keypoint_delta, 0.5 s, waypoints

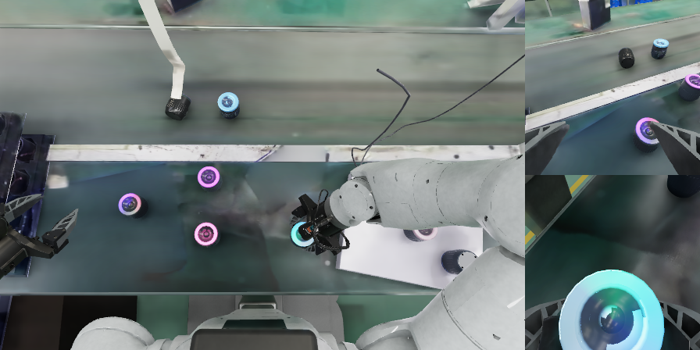R 99 797 66, -43 87 -25, -49 0 87, 58. L -423 644 112, 28 59 76, 93 3 -37, 79. Camera 847, 0 96 27, 100 0 0

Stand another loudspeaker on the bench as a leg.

R499522499481499536520499465
